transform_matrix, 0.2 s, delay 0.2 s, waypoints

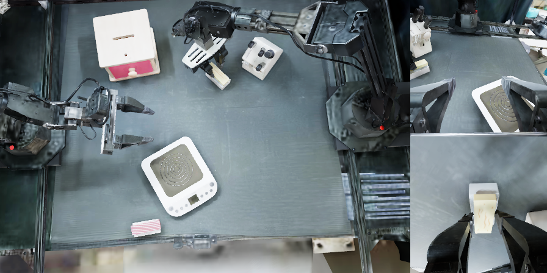R 154 -62 41, -21 -18 -96, 67 -74 -1, 24. L -33 111 169, -8 -96 -29, -99 5 11, 62. Camera -255 -10 992, 22 -1 -97, -5 -100 0
right matrix: 0.714 0.667 -0.214 0.154 0.643 -0.745 -0.179 -0.062 -0.279 -0.010 -0.960 0.041; gripper: 0.024
left matrix: 0.096 -0.992 -0.079 -0.033 -0.293 0.047 -0.955 0.111 0.951 0.114 -0.286 0.169; gripper: 0.062

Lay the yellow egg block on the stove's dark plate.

right matrix: 0.713 0.670 -0.206 0.155 0.649 -0.742 -0.169 -0.060 -0.266 -0.013 -0.964 0.045; gripper: 0.000
left matrix: 0.095 -0.992 -0.079 -0.033 -0.292 0.048 -0.955 0.111 0.952 0.114 -0.285 0.169
